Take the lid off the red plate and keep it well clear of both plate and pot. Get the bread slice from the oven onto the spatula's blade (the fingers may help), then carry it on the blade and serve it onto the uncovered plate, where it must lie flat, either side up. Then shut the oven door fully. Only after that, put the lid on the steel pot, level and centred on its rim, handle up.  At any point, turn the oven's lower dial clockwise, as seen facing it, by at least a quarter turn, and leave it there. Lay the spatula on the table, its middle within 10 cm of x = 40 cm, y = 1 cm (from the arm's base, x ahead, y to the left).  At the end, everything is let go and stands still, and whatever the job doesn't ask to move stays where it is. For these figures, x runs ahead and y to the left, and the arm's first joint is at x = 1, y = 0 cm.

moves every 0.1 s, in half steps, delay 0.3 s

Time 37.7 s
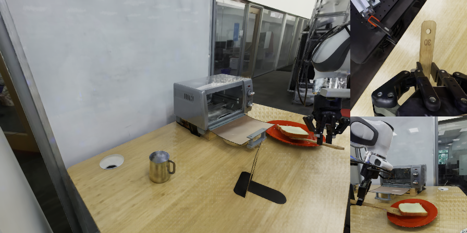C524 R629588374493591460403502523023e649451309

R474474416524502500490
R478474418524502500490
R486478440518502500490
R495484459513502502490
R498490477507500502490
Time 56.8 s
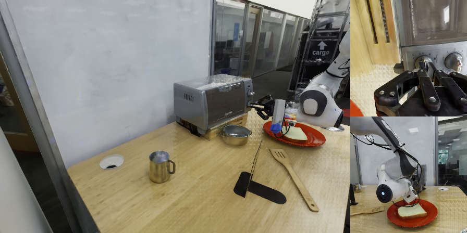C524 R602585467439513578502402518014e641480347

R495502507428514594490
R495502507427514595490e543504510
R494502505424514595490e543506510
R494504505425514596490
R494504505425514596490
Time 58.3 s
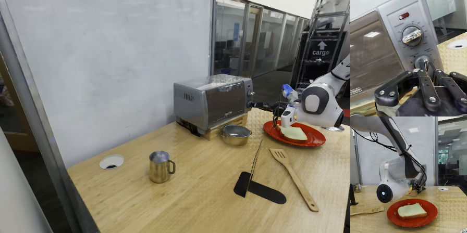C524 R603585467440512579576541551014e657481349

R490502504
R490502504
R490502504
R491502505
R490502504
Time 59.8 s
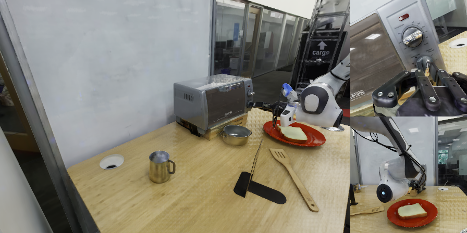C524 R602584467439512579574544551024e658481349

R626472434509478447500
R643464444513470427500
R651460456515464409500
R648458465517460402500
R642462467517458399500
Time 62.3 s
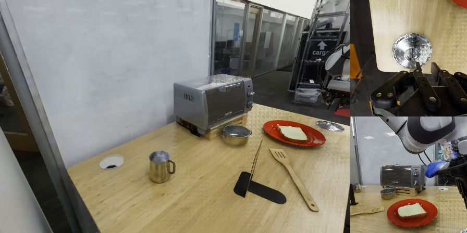C524 R702589454512597519425496566027e658473343

R531506478495496497500
R524508479495496497500
R514508482
R499506487
R494504490
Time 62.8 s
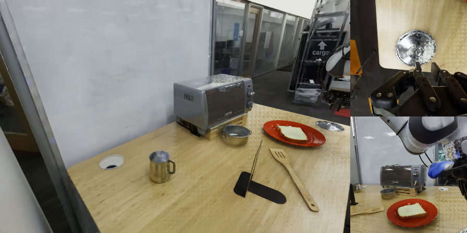C524 R705589454514597519423499564027e658473343

R491500492
R495498494
R496496496
R499496496
R497496497
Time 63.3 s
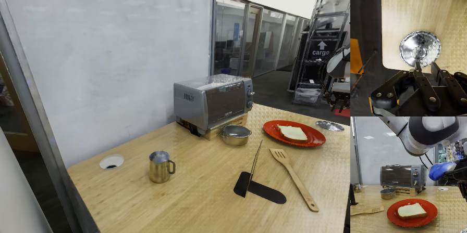C524 R706590453515597518422501563027e658474344

R497496497
R497496497
R497496497
R497496497
R499496499
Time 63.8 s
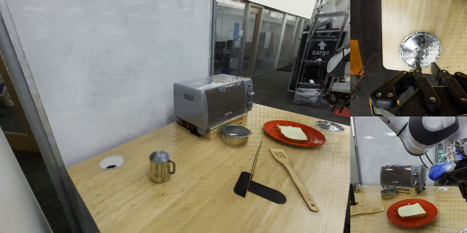C524 R706590452515597517423500563027e657474344

hold
hold
hold
hold
hold
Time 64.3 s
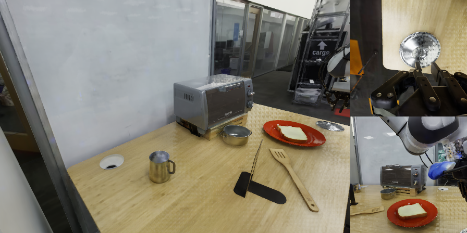C524 R706590452514597517423500563027e658473343

R502526506
R508550512
R513578518
R521602527
R525600534
R527590540
R524570542504500496500
R522556542506500498500
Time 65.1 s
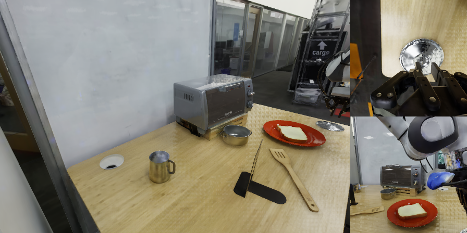C524 R706598450512598515423500563027e658476346

R517536541506500498500
R516524536506500498500
R514516533507500496500
R514514531506500498500
R512514529506500498500
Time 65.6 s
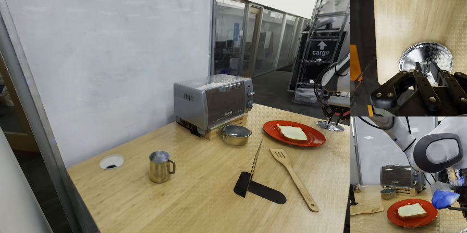C524 R708608452513598514423501564027e659483351

R511516528506500498500
R510516523506500498500
R509514516
R505508509
R501500504
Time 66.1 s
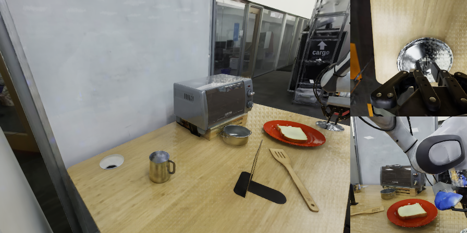C524 R708608454513598516423500563027e659484352

hold
hold
R497498497
R497498497
R497498497
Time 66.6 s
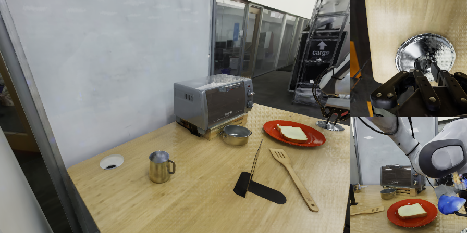C524 R710610456514597517423500563027e660487353

R497498497
R497498497
R497498497
R497498497
R499498496500500500474
R499498496500500500474
R499498496499500501477
R499498496499500501486
R499498496
R499498496
R499472496
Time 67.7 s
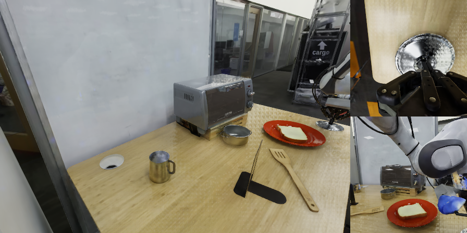C524 R709610457514597518423500563004e660486353

R498446494
R481410490499494501498
R461382484497490500498
R417386470497478500498
R379402455496468498498
R350432440495458497498
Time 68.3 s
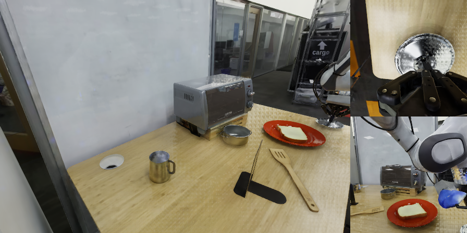C524 R708604458513597519422499563002e659483351

R339456434495454497498
R339466434496452496498
R343468439499452496498
R347466443502452496498e483444432
R347466446502452496498e487450434
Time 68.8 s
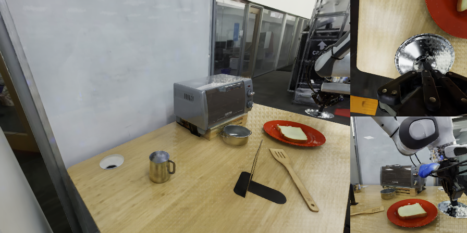C524 R684590454508598520410498544002e652471341

R350464449502452496498
R350462452504452496498
R351462456504452496498
R351464456504452496498
R352466458504452496498
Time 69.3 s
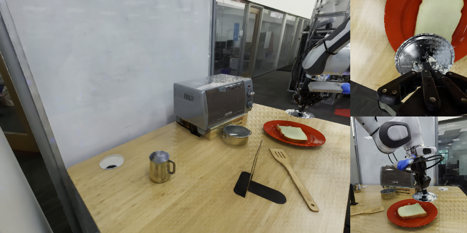C524 R652586445501598520401498515003e647463331

R352468460504452496498
R352468460504452496498
R353468462503452495498
R353468462503452495498
R355468463502452496498
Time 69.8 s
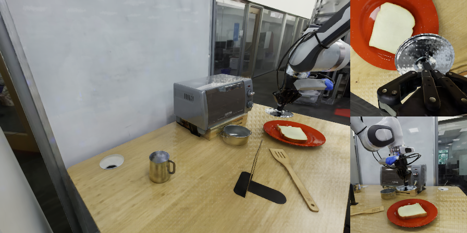C524 R620581437494598521401497485003e643459324

R362470468500454494498
R371470476500458494498
R402474486500466494498
R429480496500474494498
R466490507500484494498
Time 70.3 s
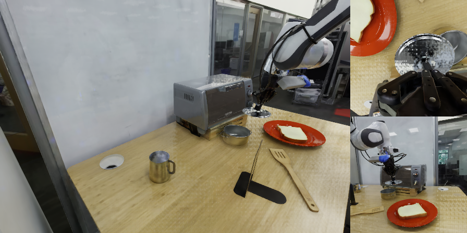C524 R589576428487597520411498455003e638458320

R489496515500492494498
R502500517500496494498
R505502517499498493498
R505502517499500493498
R505502517
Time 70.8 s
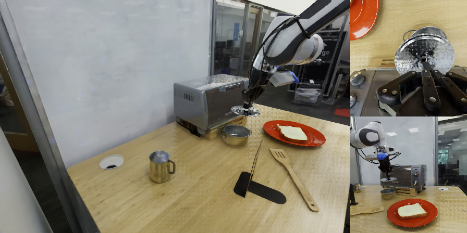C524 R577573425485597519417498444003e636458319

R503502519
R502504514
R501504507
hold
R497500497
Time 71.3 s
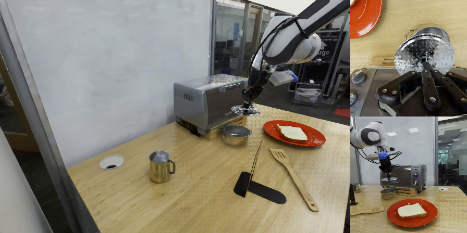C524 R578573426487597518418500442003e636458320

R496498496
R499496496
R500496497
R503498497
R503498497
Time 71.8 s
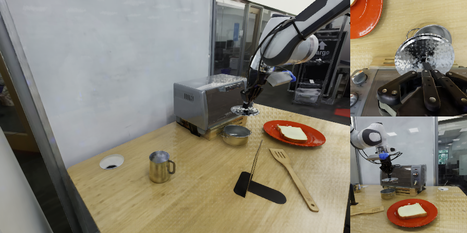C524 R577574427488598518417500444002e635459321

R503498497
R503498497
R502498496
R492518488
R480538480
R470562473
R461580471
R463580482
R469574493
R479564503504500504498
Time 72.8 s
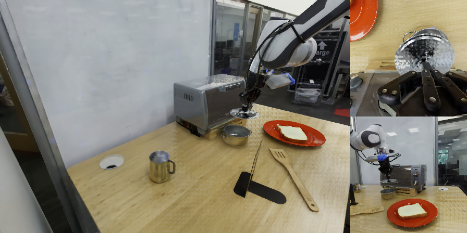C524 R575577424489598517417500444002e634460321

R484556512504500504498
R488546513504500504498
R488540513505500506498
R486534515505500506498
R486532515504500504498
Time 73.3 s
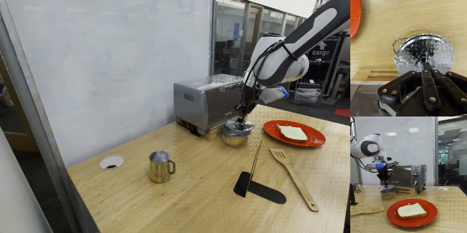C524 R572589421489598516418500443002e630464325

R487524512504500504498
R487516512504500504498
R485510513504500504498
R487508512504500504498
R487508512504500504498
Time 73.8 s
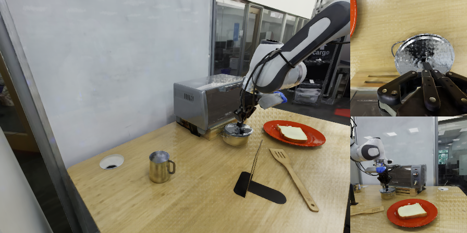C524 R572594421489598516418500443002e628466327

R487508512504500504498
R490510509
R494508508
R497504505
hold
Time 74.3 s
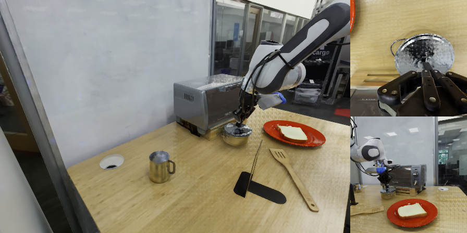C524 R571594422488598517418500443002e628466328

hold
hold
hold
hold
R502498496
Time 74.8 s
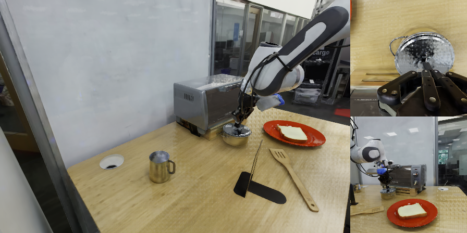C524 R570595423488598518418500443002e628467329

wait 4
R502498496500500500518
R502498496500500500518
R502498496500500500515
R502498496500500500506
R506470489500500500508
R511442482500500500509
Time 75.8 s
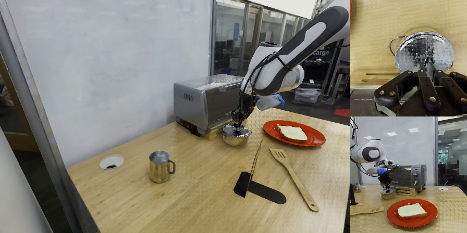C524 R570595423487598518417500444017e628467329

R528410462500500500514
R543390440499500499508
R551398431497500497509
R552414429
R541448444
